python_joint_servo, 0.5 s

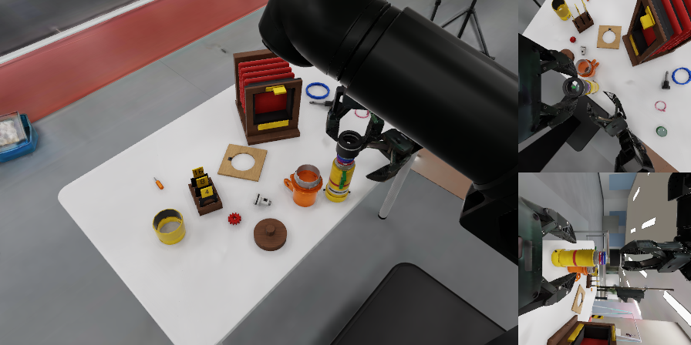R joints -16 -36 62 -58 -45 -52 49, 331 -53 80, 23 97 0, 97 -23 0, 74. L joints 67 169 61 -95 155 54 43, 340 -9 198, 0 1 -100, -77 -64 0, 53. Camera 73 535 789, 45 -44 -77, -70 -71 0
right.servo_j([-0.279, -0.625, 1.087, -1.010, -0.782, -0.915, 0.853])
right.gripper.move(0.074)
left.servo_j([1.175, 2.953, 1.073, -1.657, 2.700, 0.946, 0.752])
left.gripper.move(0.053)

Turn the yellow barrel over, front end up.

right.gripper.move(0.075)
left.servo_j([1.197, 2.959, 1.078, -1.647, 2.664, 0.953, 0.736])
left.gripper.move(0.012)
